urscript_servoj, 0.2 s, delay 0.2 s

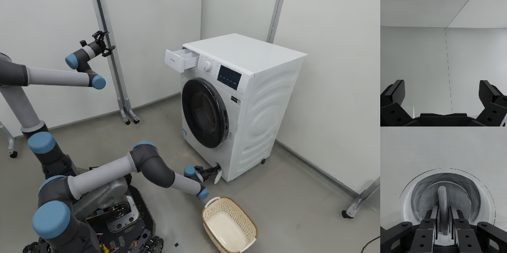R joints -185 -3 55 -51 85 -220, 923 -174 90, 100 0 -1, 0 -77 64, 13. L joints -170 -88 111 -215 -81 -88, 551 528 893, 92 33 21, -20 -7 98, 84. Camera 233 -835 1245, 44 64 -63, 83 -56 0
servoj([-3.2289, -0.0595, 0.9604, -0.8934, 1.4863, -3.8424]) # right
rq_move(216) # right
servoj([-2.9602, -1.5336, 1.9378, -3.7580, -1.4135, -1.5374]) # left
rq_move(3) # left

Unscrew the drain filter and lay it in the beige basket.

servoj([-3.2271, -0.0638, 0.9617, -0.8956, 1.4874, -3.8408]) # right
rq_move(217) # right
